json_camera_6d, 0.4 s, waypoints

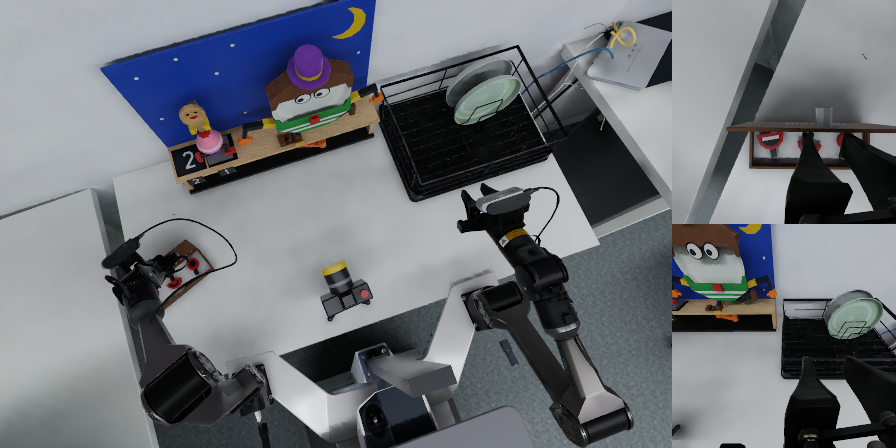R 287 -64 863, -28 -68 68, 95 -32 7, 35. L -428 112 997, -25 -2 97, 76 -63 18, 36. Camera 1080, 0 -28 -96
{"right": {"position": [0.287, -0.064, 0.863], "rotation": [-0.165, -0.666, -0.727, 0.946, -0.315, 0.074], "gripper": 0.035}, "left": {"position": [-0.428, 0.112, 0.997], "rotation": [-0.605, -0.777, -0.173, 0.756, -0.629, 0.180], "gripper": 0.036}}

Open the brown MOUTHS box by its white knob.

{"right": {"position": [0.287, -0.064, 0.863], "rotation": [-0.164, -0.667, -0.727, 0.946, -0.316, 0.076], "gripper": 0.035}, "left": {"position": [-0.438, 0.100, 1.000], "rotation": [-0.611, -0.770, -0.184, 0.750, -0.637, 0.176], "gripper": 0.036}}
